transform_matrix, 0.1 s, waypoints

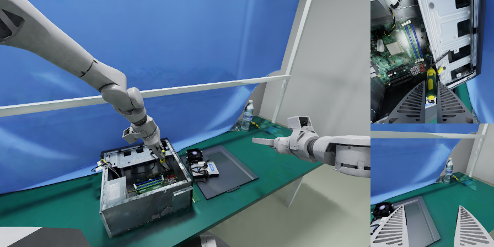R 316 -349 288, 88 2 -47, 1 -100 -2, 119. L 340 132 195, 33 -24 -91, 94 11 31, 26. Base. Camera -242 24 655, 89 -1 -45, -1 -100 0
right matrix: 0.471 0.009 0.882 0.316 -0.013 -1.000 0.017 -0.349 0.882 -0.020 -0.471 0.288; gripper: 0.119
left matrix: -0.030 0.943 0.332 0.340 0.964 0.115 -0.240 0.132 -0.264 0.312 -0.912 0.195; gripper: 0.026
base: 0.000 0.000 0.000

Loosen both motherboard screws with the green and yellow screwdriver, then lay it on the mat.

right matrix: 0.472 0.008 0.882 0.317 -0.013 -1.000 0.016 -0.348 0.882 -0.019 -0.471 0.287
left matrix: -0.032 0.941 0.336 0.344 0.963 0.119 -0.240 0.131 -0.266 0.316 -0.911 0.191; gripper: 0.000
